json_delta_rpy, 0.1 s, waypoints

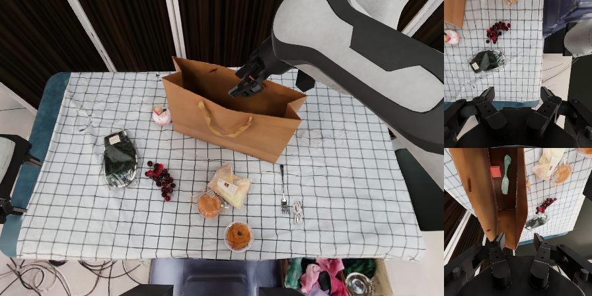R 590 -30 361, 5 56 -83, -96 25 11, 54. L 329 385 353, -1 1 -100, -100 1 1, 85. Camera 234 11 840, 37 -1 -93, 3 -100 3

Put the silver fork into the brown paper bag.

{"right": {"position": {"x": -76.4, "y": -54.0, "z": 2.3}, "rotation": {"roll": -10.4, "pitch": 2.3, "yaw": -15.4}, "grip": 0.61}, "left": {"position": {"x": 0.0, "y": -0.1, "z": 0.0}, "rotation": {"roll": 0.2, "pitch": 0.1, "yaw": -0.1}}}
